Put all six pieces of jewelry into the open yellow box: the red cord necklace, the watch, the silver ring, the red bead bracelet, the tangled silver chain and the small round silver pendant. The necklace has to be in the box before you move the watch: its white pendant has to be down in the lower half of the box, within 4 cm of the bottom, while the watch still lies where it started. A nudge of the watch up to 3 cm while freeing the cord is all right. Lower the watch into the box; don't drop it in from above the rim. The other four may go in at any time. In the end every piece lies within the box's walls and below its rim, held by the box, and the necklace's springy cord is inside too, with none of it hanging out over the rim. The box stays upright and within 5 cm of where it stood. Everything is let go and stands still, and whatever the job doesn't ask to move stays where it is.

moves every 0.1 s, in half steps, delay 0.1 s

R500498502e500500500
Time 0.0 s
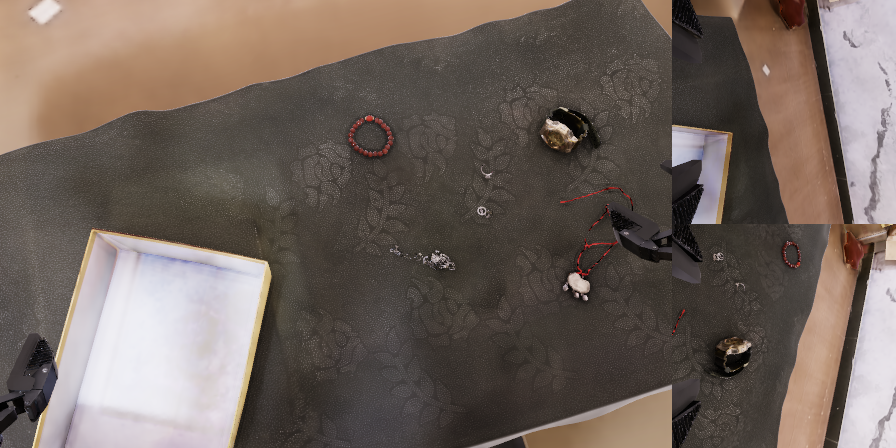C575 R595755334453559566580498560082e598708211 L407720282499558581600503499082e448711170

R499496508502502500500e502498500
R495490517506504503500e506498499
R492484523508506503500e510496500
R491482527510508504500e513494498
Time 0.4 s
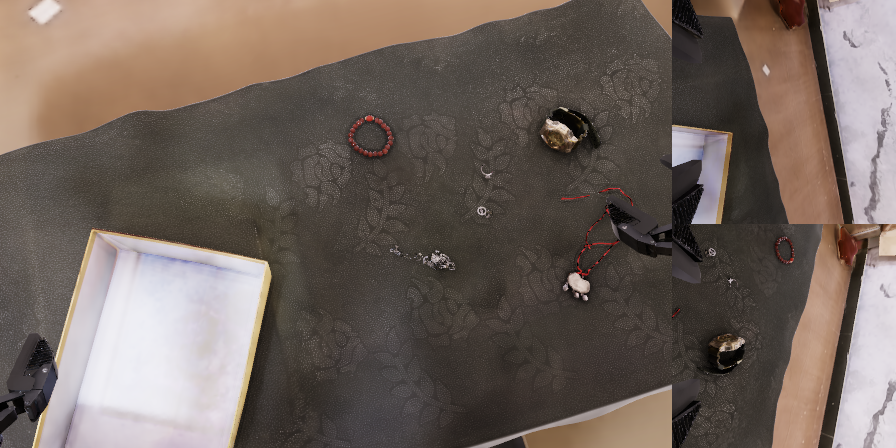C575 R595753337454556569582497557082e599708211 L407720282499558581600503499082e448711170

R487480530509510506500e514492498
R486478532509514508500e516492499
R486478532509516508500e518490499
R485482530507516509500e518490499
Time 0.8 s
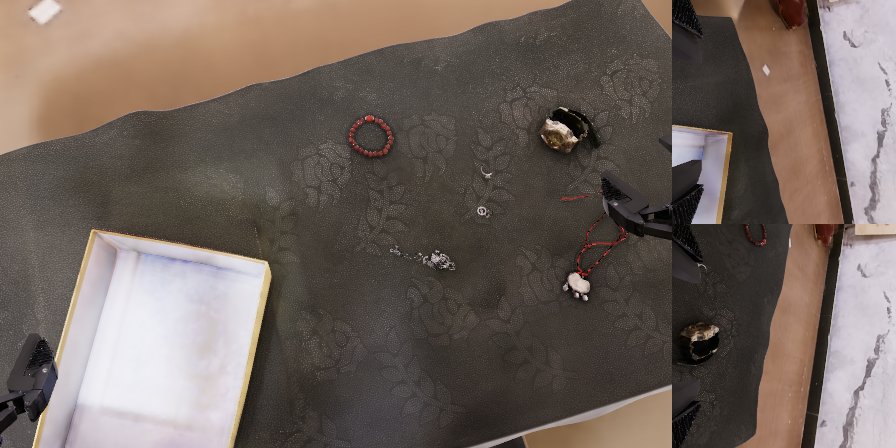C575 R593748344459548578588498547082e602706211 L407720282499558581600503499082e448711170

R485486528504518511500e520490501
R486490524502520511500e522488502
R487498518500522512500e524486500
R486508510496524511500e524486500
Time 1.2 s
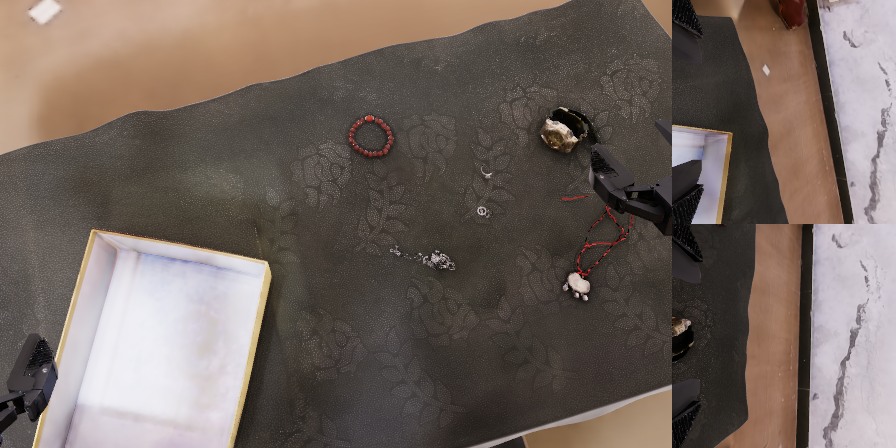C575 R590745350469542585595506532082e606704211 L407720282499558581600503499082e448711170

R487516502490524510500e524486500
R487524492486522512500e524484502
R489534482484524509500e524484502
R491546470478524508500e522484500
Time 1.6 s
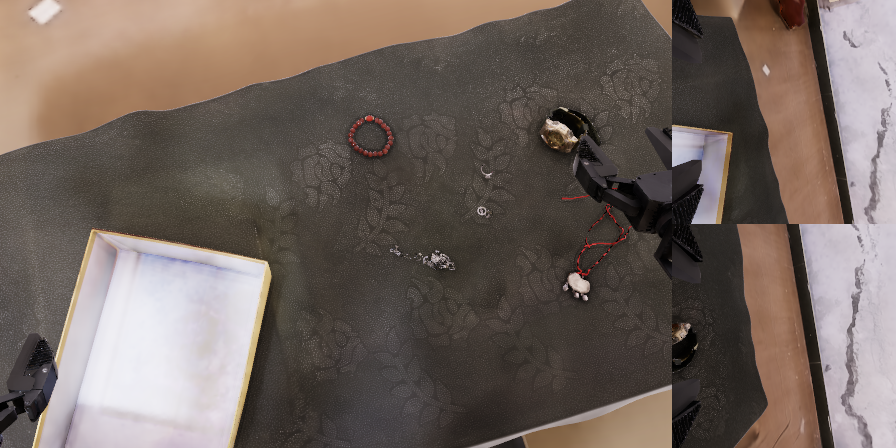C575 R590750349482548586598515512082e611701212 L407720282499558581600503499082e448711170

R487552459474522508500e522484502
R490554452473522503500e522484502
R488560439469520501500e522484502
R490560429467518500500e520482501
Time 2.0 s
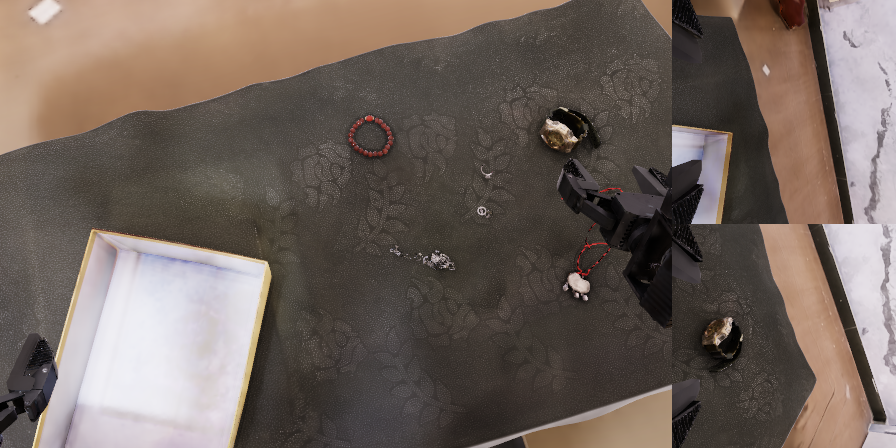C575 R588762339495564576598520490082e616698212 L407720282499558581600503499082e448711170

R491558421468516498500e520484501
R492554417466514496500e518484501
R492548415466510496500e516486503
R496540418468508494500e516486503
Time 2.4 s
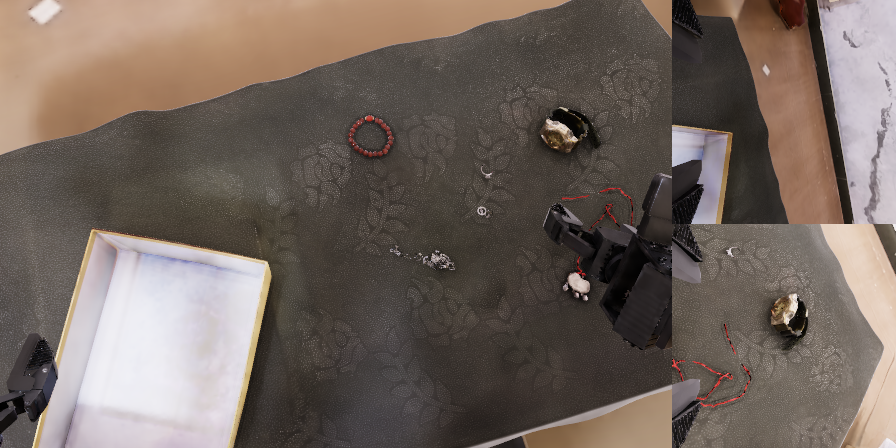C575 R587773322504581558596514475082e619695213 L407720282499558581600503499082e448711170

R498536418471508493500e514486502
R497528426475506494500e512488502
R499522437479504494500e510490502
R501514449483502495500e508492501
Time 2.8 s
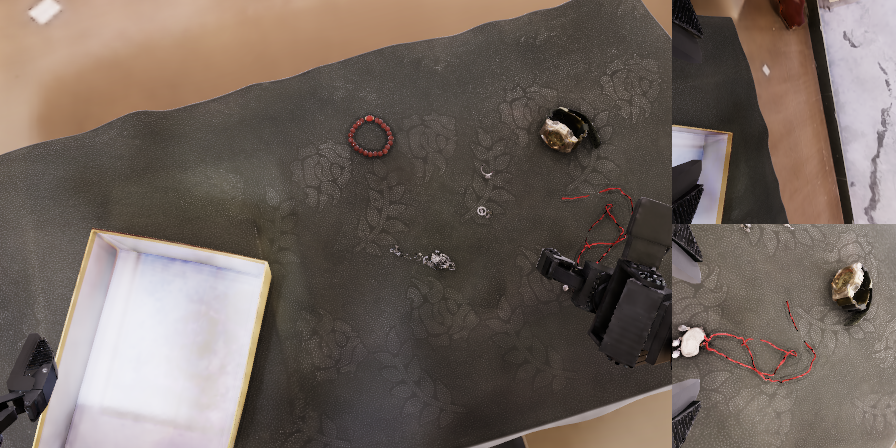C575 R587779307511590541595503468082e621692213 L407720282499558581600503499082e448711170

R501510462486500498500e506494501
R500506478492500499500e504496501
R501502492e502498500
hold
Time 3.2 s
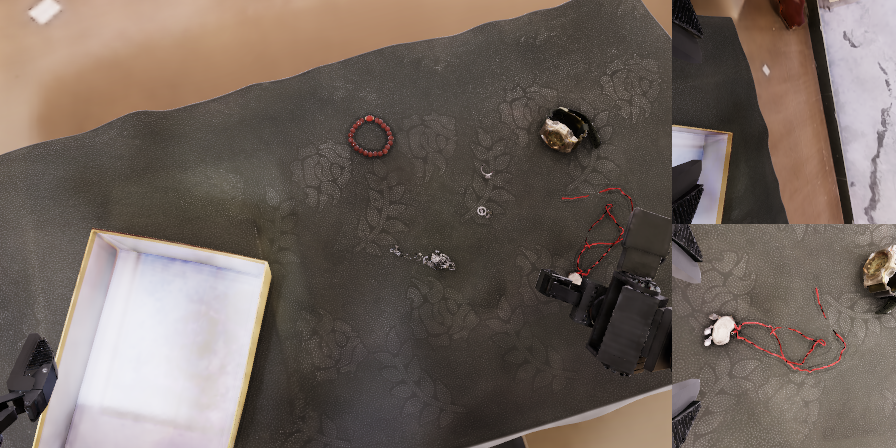C575 R587781302512593535594500467082e622692214 L407720282499558581600503499082e448711170

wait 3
R501520508500500500486
R501542516500500500486
R503550517500500500477
R502548514500500500482
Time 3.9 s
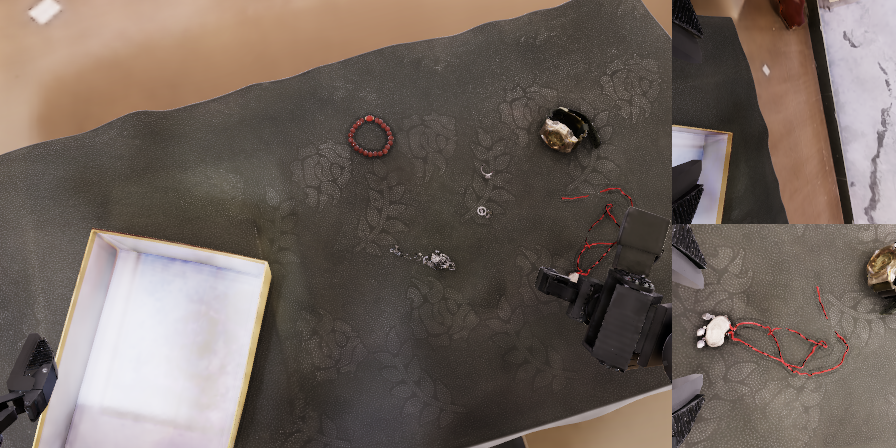C575 R588787304512593536595500468069e621694216 L407720282499558581600503499082e448711170

R502536511500500500489
R501522508
R501512506
R499506504
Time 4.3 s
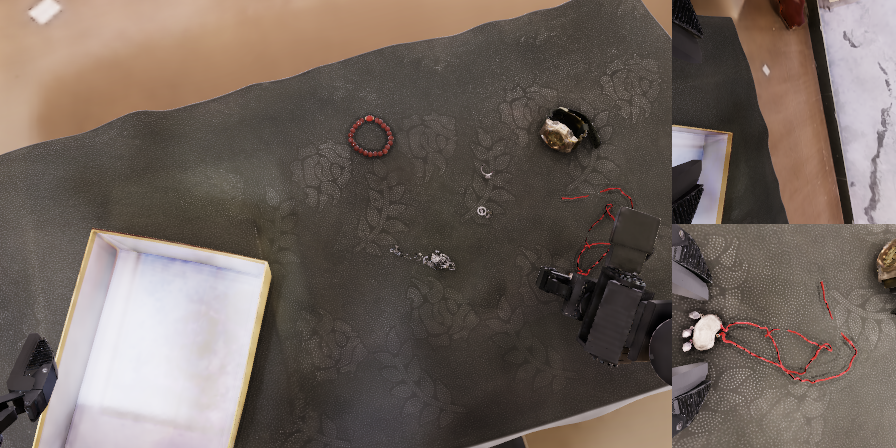C575 R588792306512593536595500468058e619696218 L407720282499558581600503499082e448711170

R500504502500502500460
R500502500500502500460
R502502500500500500462
R500504498500500500479
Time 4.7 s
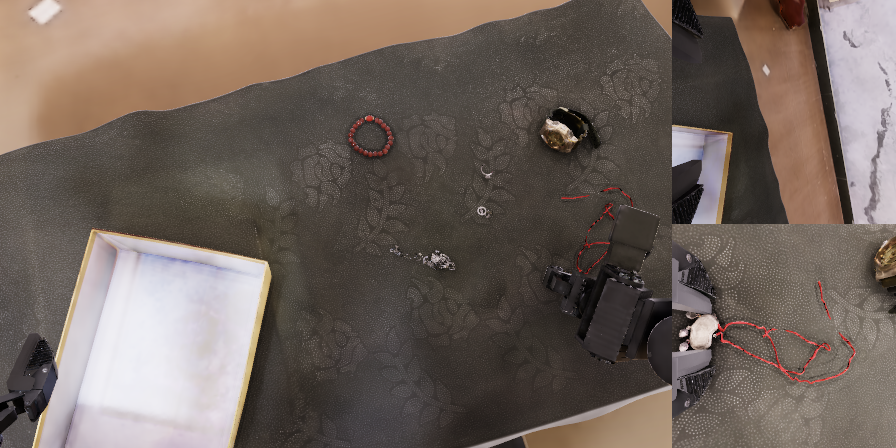C575 R588792306512592536594500467033e619696218 L407720282499558581600503499082e448711170

R501504496500500500480
R501504496498500500481
R499504496498500500481
R504486501
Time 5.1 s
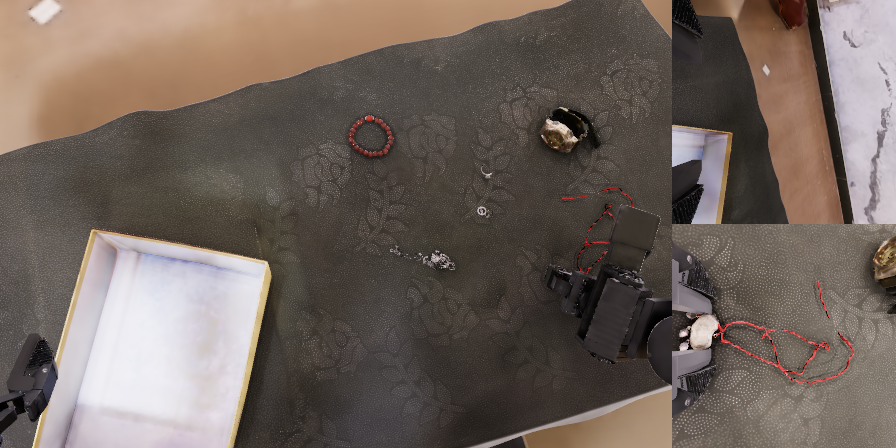C575 R588792307513592536594500467032e619696218 L407720282499558581600503499082e448711170

R508466503
R513436517
R516416525
R518412527
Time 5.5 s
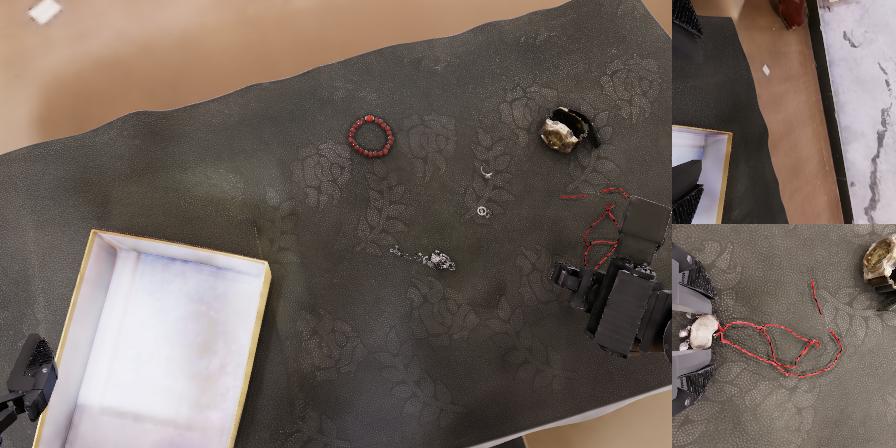C575 R590782307512593534594500467032e622693219 L407720282499558581600503499082e448711170

R518416525
R509450516
R504480511
hold
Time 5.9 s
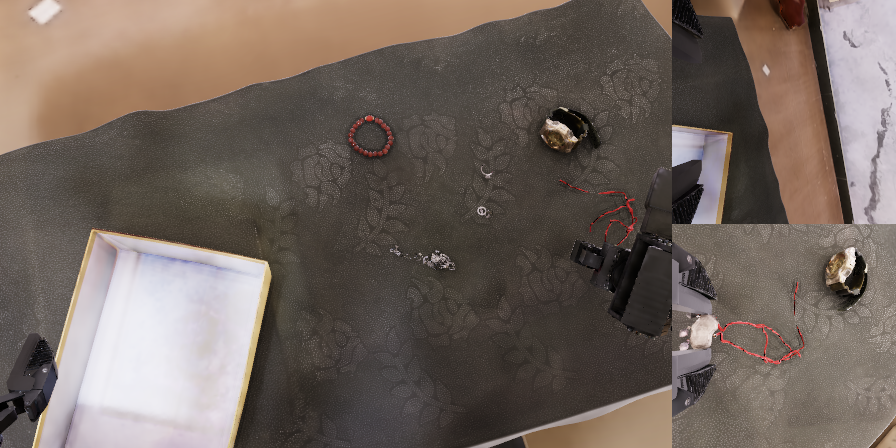C575 R592771310513593535594500467032e625689220 L407720282499558581600503499082e448711170

hold
hold
hold
hold
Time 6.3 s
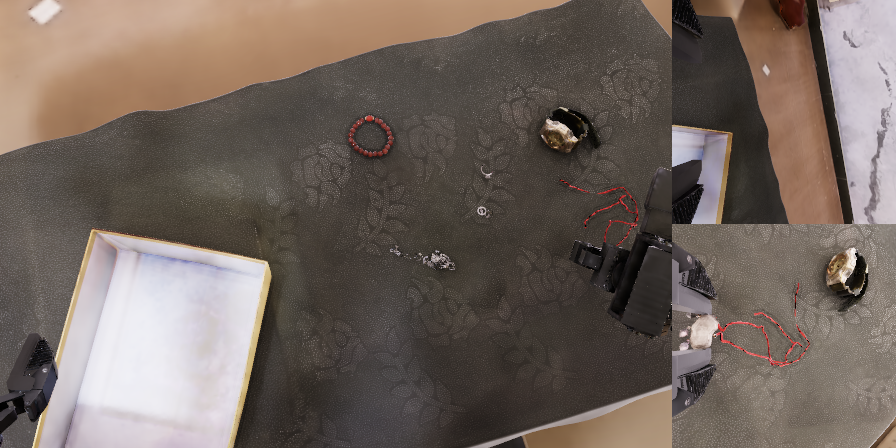C575 R592771311513593535594500467032e625689220 L407720282499558581600503499082e448711170

hold
hold
hold
hold
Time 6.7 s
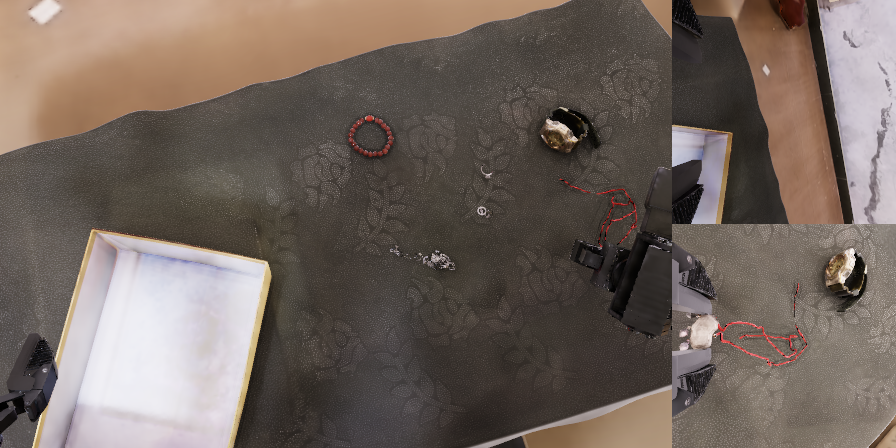C575 R592771311513593535594500467032e625689220 L407720282499558581600503499082e448711170

hold
hold
hold
hold
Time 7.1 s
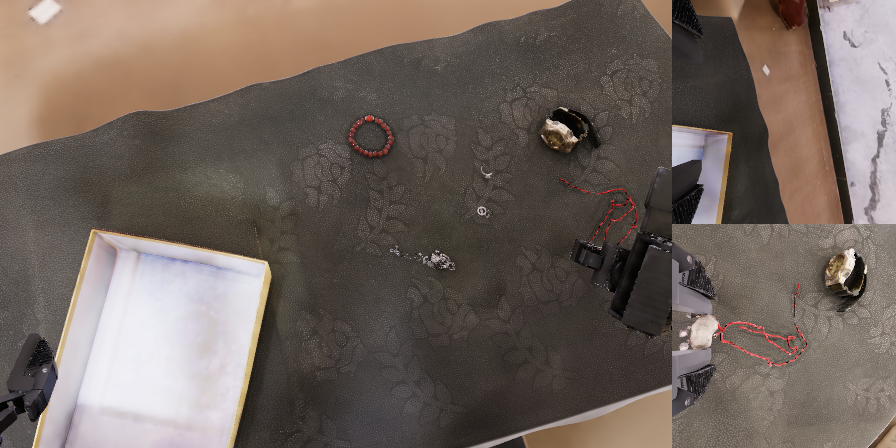C575 R592771311513593535594500467032e625689220 L407720282499558581600503499082e448711170

hold
R475476504499498504490
R448452507499496508490
R428432516500494512490
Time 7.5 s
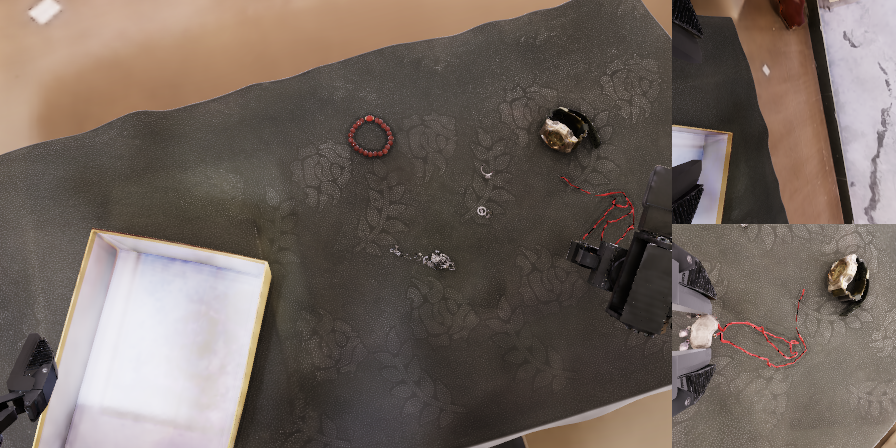C575 R587767311510593534595502468032e625690222 L407720282499558581600503499082e448711170

R418424516498492512490
R416420516498492512490
R414420515500492512490
R414422515500494512490e513478567
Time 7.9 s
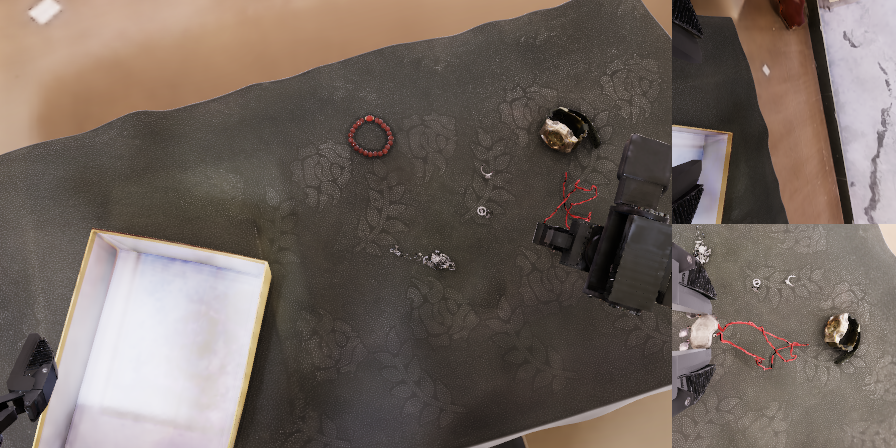C575 R570751313500595532596509473032e625690231 L407720282499558581600503499082e448711170

R412422517500494514490e515470578
R416422514498492512490
R415422511498492512490
R414420515500494512490e501460589
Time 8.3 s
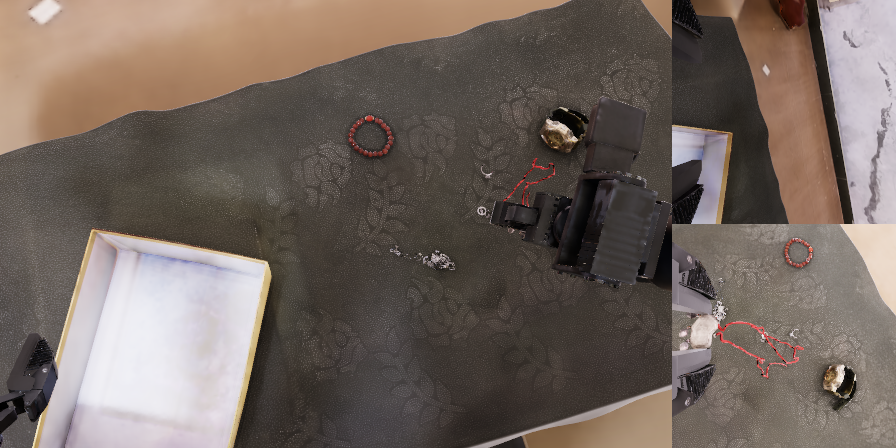C575 R553735315489595529596518477032e625686246 L407720282499558581600503499082e448711170

R414422515498494512490e504440596
R415424511498492512490
R413422511498492512490
R418432504498494512490e479458575
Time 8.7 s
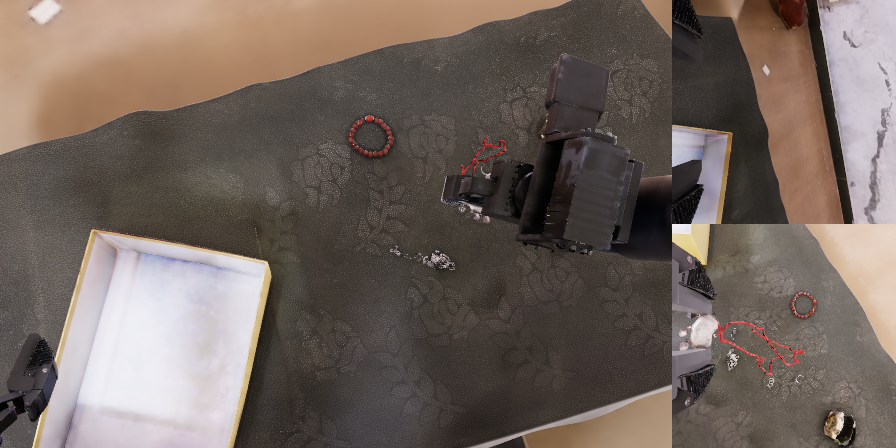C575 R535719317479594525594526480032e623679262 L407720282499558581600503499082e448711170

R429444502500494510490e477464561
R433460490498494510490
R433466486498496510490
R435474476498494510490e472494534
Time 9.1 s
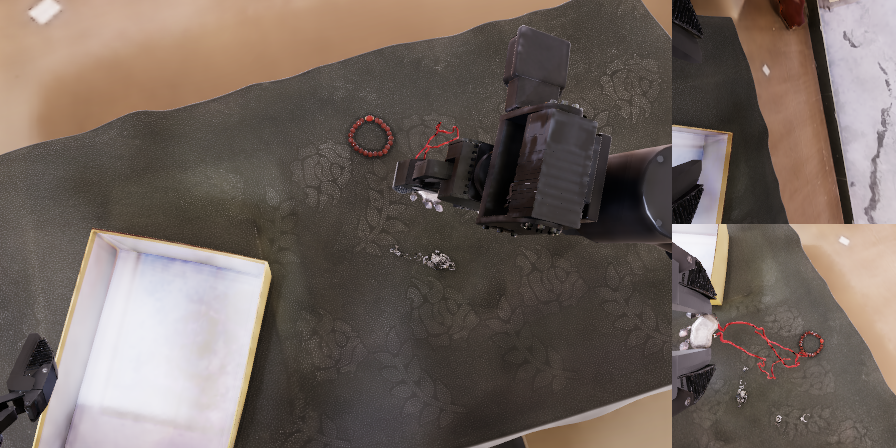C575 R521710315472593523593533483032e617675273 L407720282499558581600503499082e448711170

R436476473498494510490e472494530
R437482467496494511490
R435488464496494511490
R438494461496494510490
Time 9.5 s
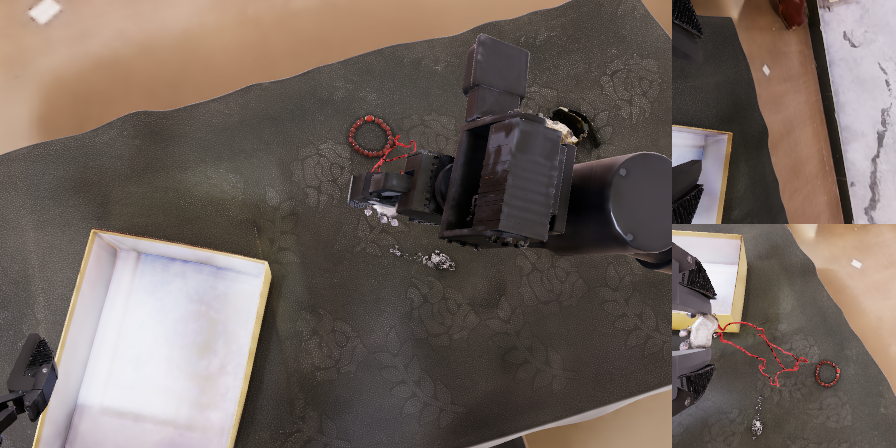C575 R509706309464591520591539486032e611675279 L407720282499558581600503499082e448711170

R441496457498494510490e476498522
R441498455498494510490e480490521
R445500456496494510490
R441500453496494510490
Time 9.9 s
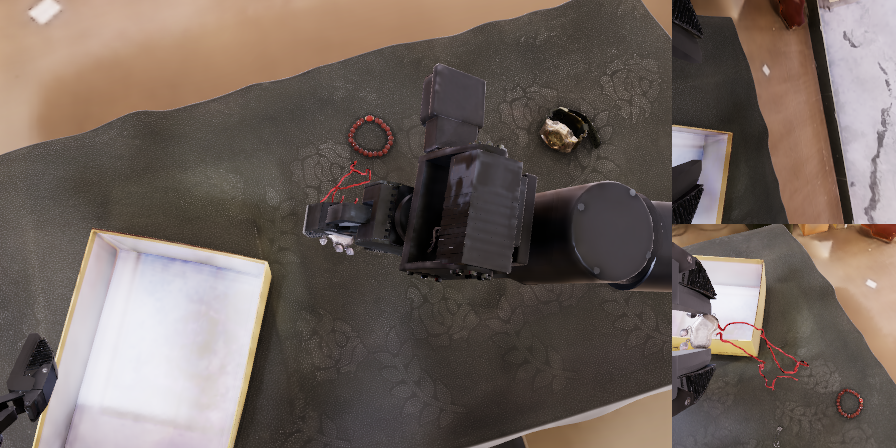C575 R497705301457589517589545489032e605677282 L407720282499558581600503499082e448711170

R443500454496496510490
R444502452496494510490e468498521
R443502454496494510490e472488523
R445500456498494510490
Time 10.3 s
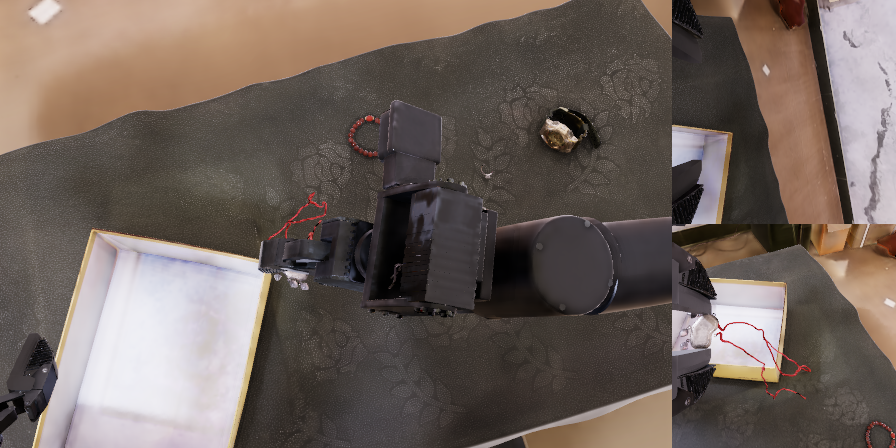C575 R485705292451586514586551490032e598680285 L407720282499558581600503499082e448711170

R441500453498494510490
R441504453496494510490
R443506454494494509490e458498517
R444514458496496510490e460494517
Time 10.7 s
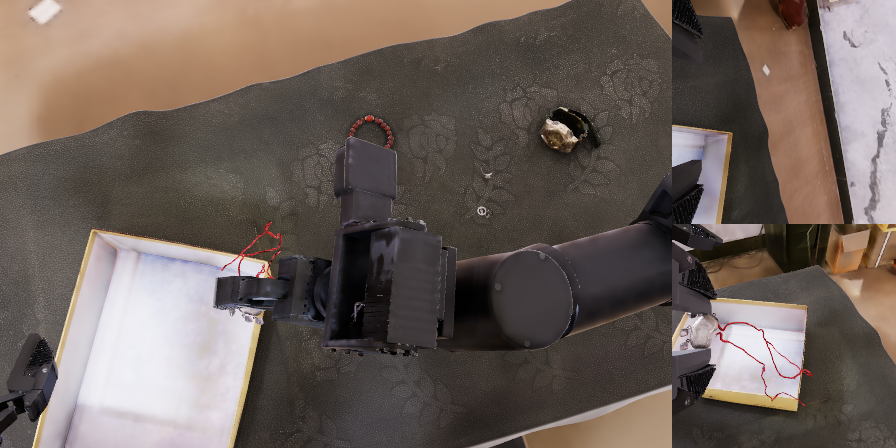C575 R473705282444582509582557492032e589682287 L407720282499558581600503499082e448711170

R446516462499496508490
R446528460497496506490
R445534466497498506490
R448544471495496505490
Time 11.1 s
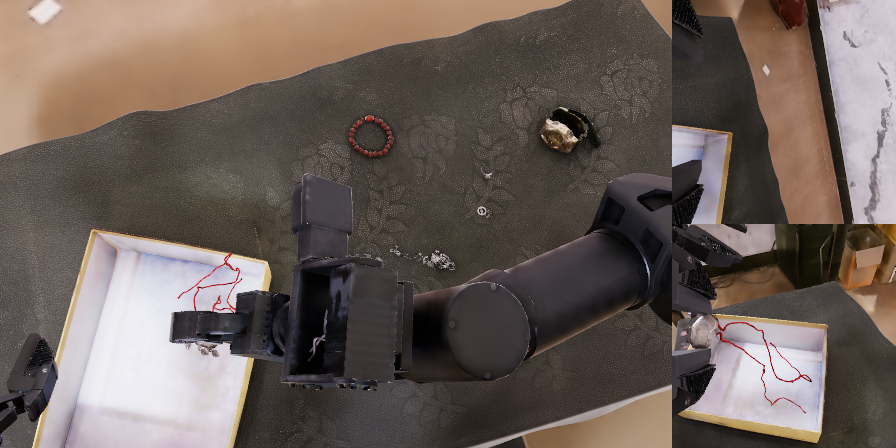C575 R462709275439579507579562494032e581684288 L407720282499558581600503499082e448711170

R452550475497496506490e470514495
R458556485e475514494
R462560487500500502490
R467566492
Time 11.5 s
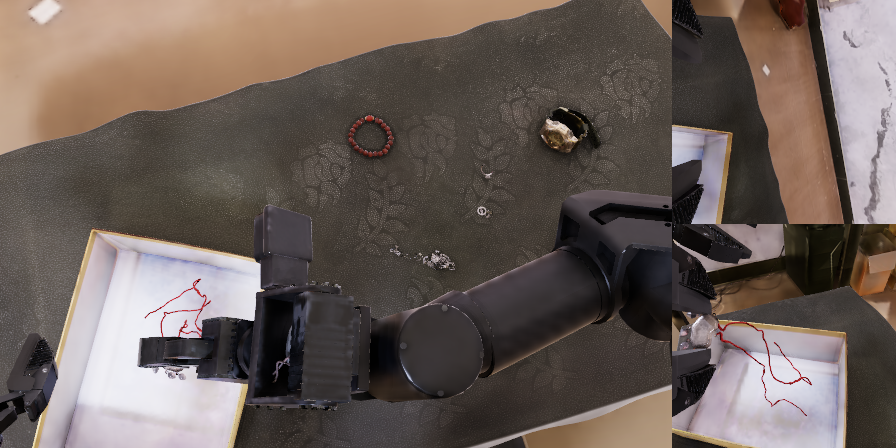C575 R453719271436576506576565495032e576688286 L407720282499558581600503499082e448711170

R471570493
R474570497
R476570500
R477572502
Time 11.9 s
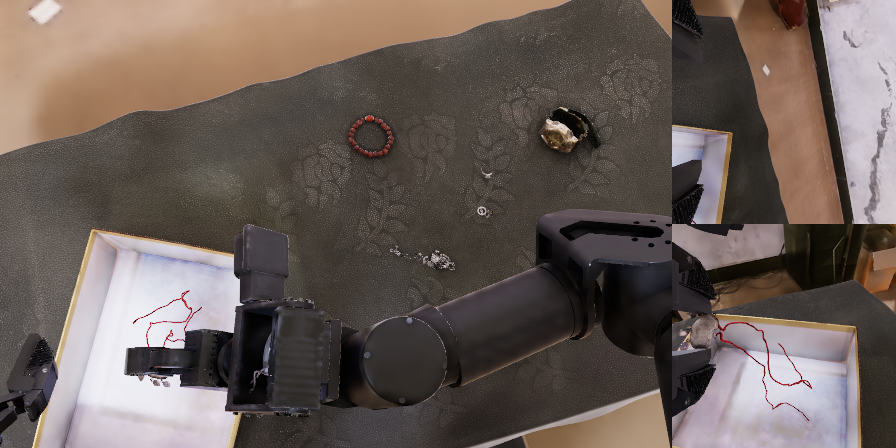C575 R447733271435576505576565495032e572692283 L407720282499558581600503499082e448711170

R476570500
R476570500e482526475
R478572500e482528473
R477572502
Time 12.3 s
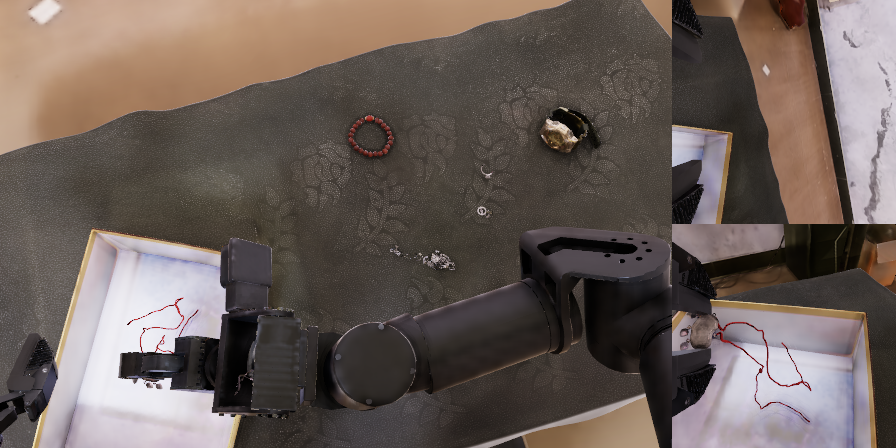C575 R442746271436576505576565495032e568696279 L407720282499558581600503499082e448711170

R477570504
R475570502
R478570500
R478570500
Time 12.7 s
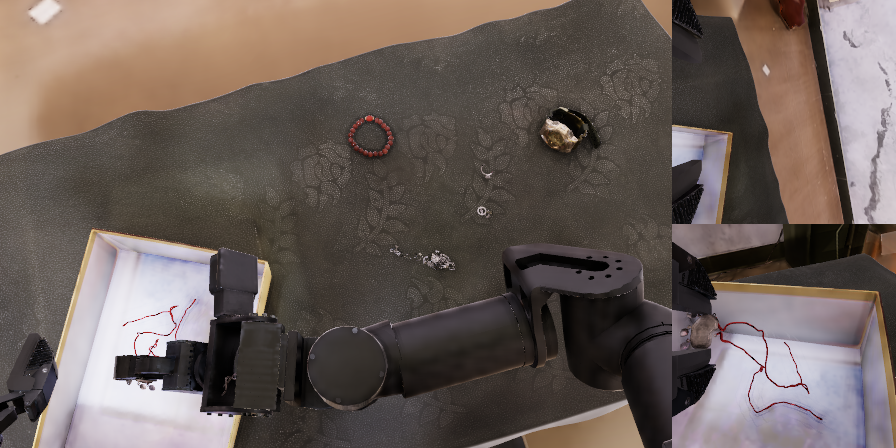C575 R437760271435576505576565495032e563699276 L407720282499558581600503499082e448711170

R477572502
R477572502
R479572502
R482568501e465514469
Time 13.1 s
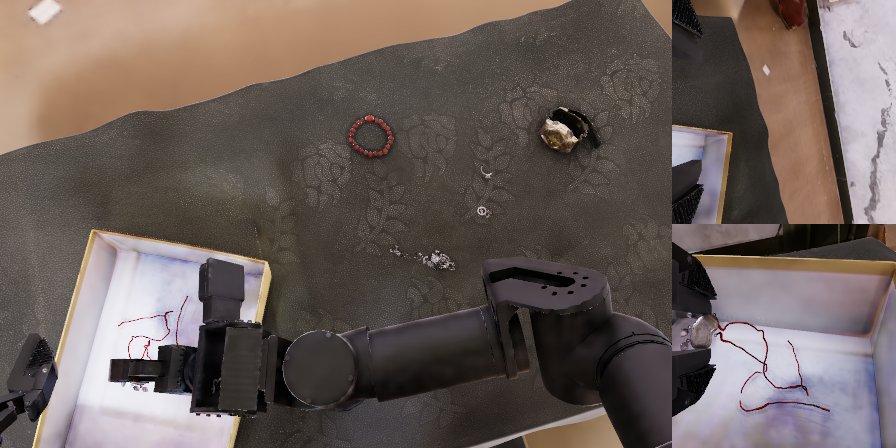C575 R432773272435576505576565495032e556701272 L407720282499558581600503499082e448711170

R482564501e465514469
R484552501
R487540504
R496524501500500500517
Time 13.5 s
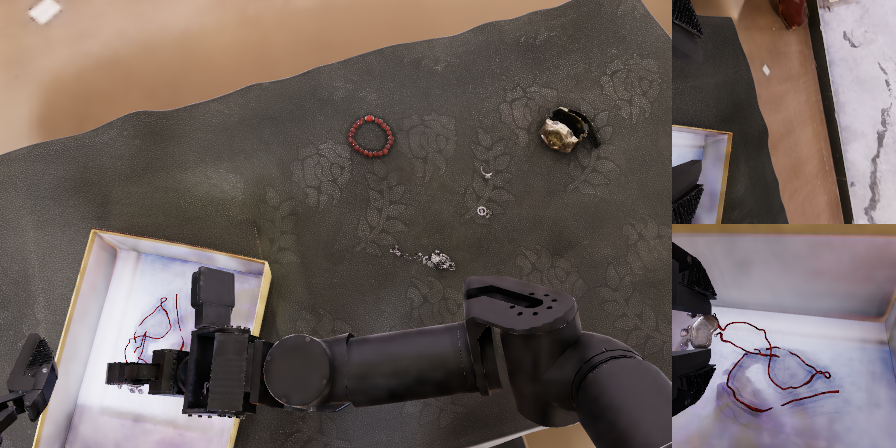C575 R428783272436576505576565495032e551703268 L407720282499558581600503499082e448711170

R500510498498498500517
R500502498500500500514
R497500504502500500507
hold
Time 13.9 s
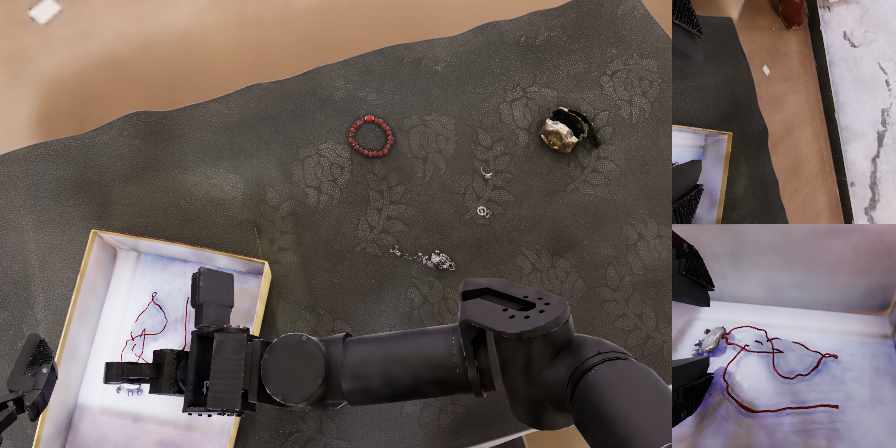C575 R428785272436576505576564495047e549703267 L407720282499558581600503499082e448711170

hold
hold
hold
R513470498503500496492
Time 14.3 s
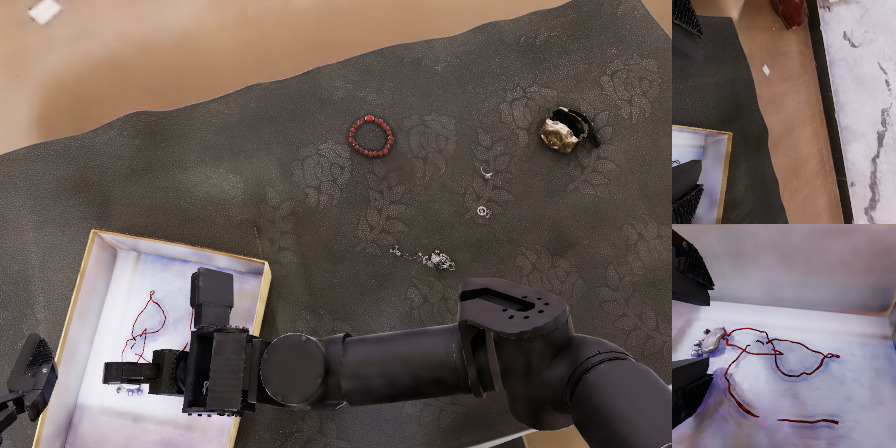C575 R428785272436576505576565495048e551702268 L407720282499558581600503499082e448711170

R527440499503498494492
R533412506505496497485
R540400515507496497488
R547404531505496497489
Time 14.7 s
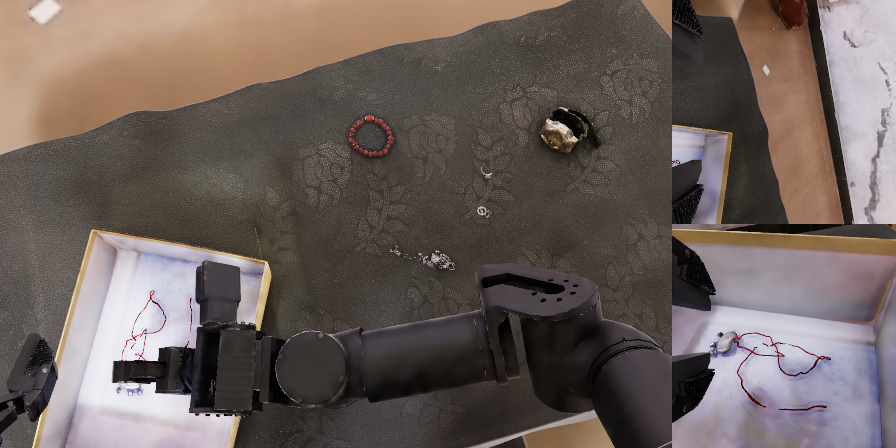C575 R436771273440580506580560498035e559700273 L407720282499558581600503499082e448711170

R553414544505496497494e562480531
R558424561505498497500e564478527
R558430563504498499500
R559432569504498499500
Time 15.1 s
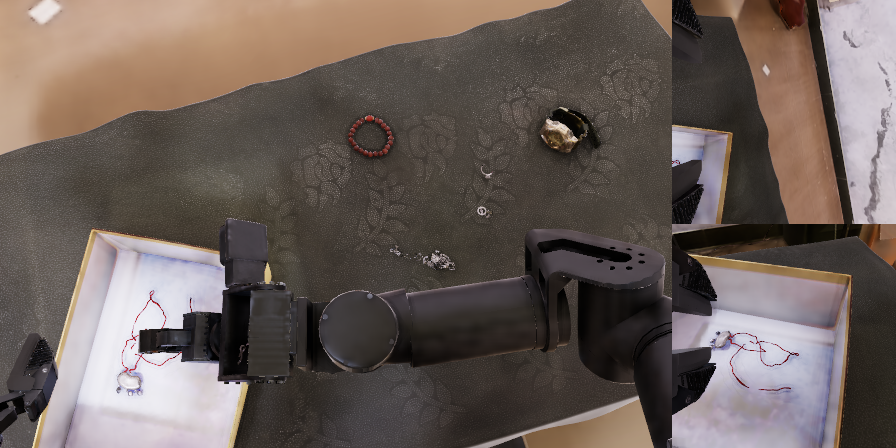C575 R448756284442581507582558502030e571695280 L407720282499558581600503499082e448711170

R561432570505498497500
R561432570505498497500
R559432569505496497500
R554440564
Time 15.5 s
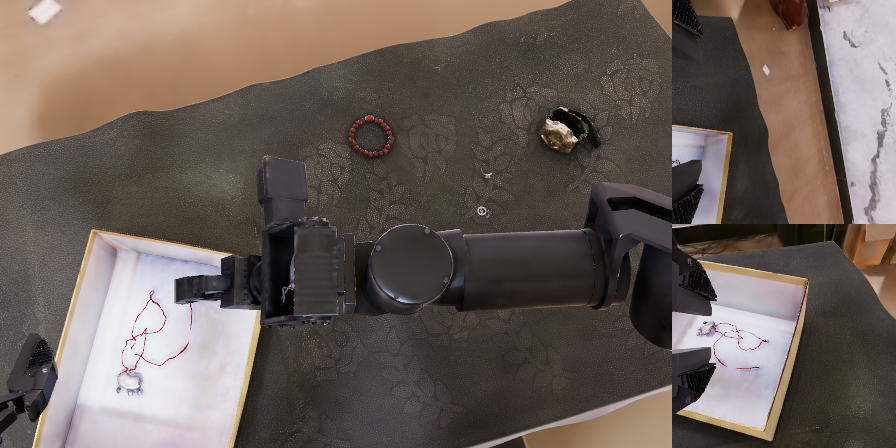C575 R461743297445583507583555505030e582687285 L407720282499558581600503499082e448711170

R547446557504500499500e537476507
R527472529e520492500
R507490509
hold
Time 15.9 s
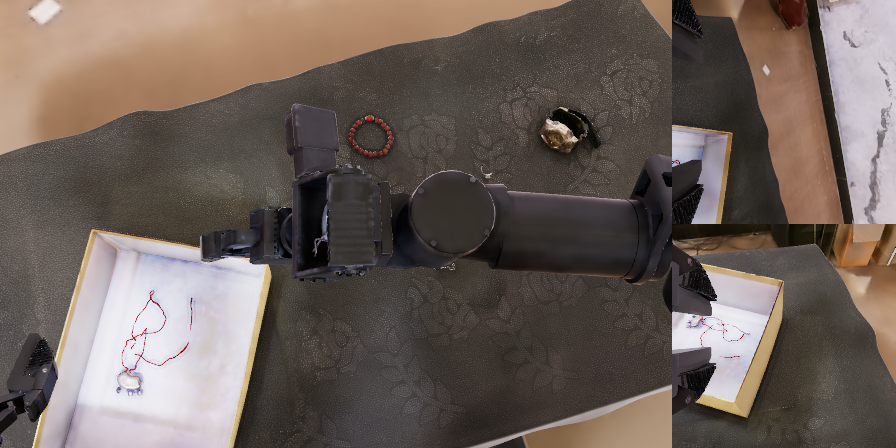C575 R467736304445583508584555506030e587683287 L407720282499558581600503499082e448711170

hold
hold
R501508504502498498500e500498502
R504528525507496495500e493496505
R509556552514496492500e486492510
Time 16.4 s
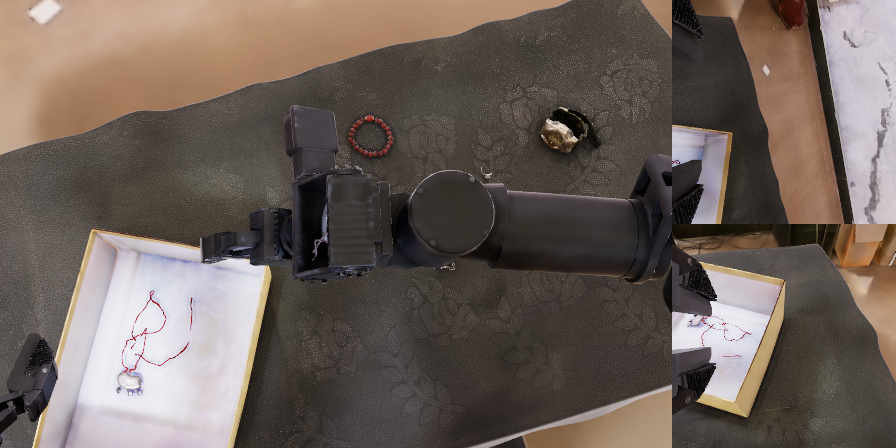C575 R467739306446584509584553509030e586682288 L407720282499558581600503499082e448711170

R517582574520494487500e479488515
R535602587524490480500e473484518
R555612601527486474500e470482519
R578614611528484468500e468478519
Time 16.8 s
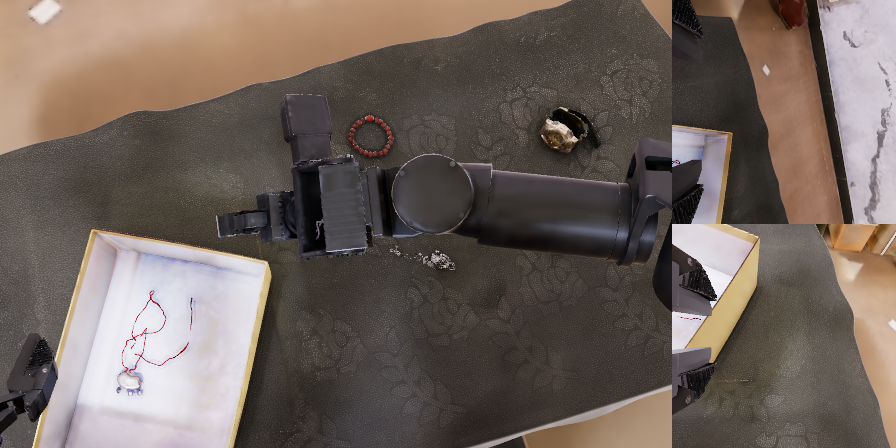C575 R473758323454587520588541524030e582679291 L407720282499558581600503499082e448711170

R600608615524484466500e468478519
R614594613521484463500e471476517
R623574609519486463500e473476516
R615550595516490468500e480480513
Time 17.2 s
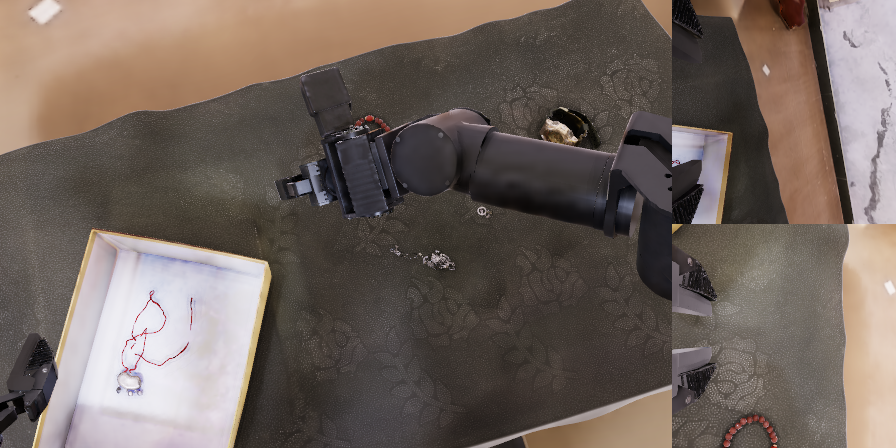C575 R494777345473592530591513540030e577675294 L407720282499558581600503499082e448711170

R597530574510494475500e486484510
R559516545507496485500e489490506
R521506518503498494500e493496503
R504502503
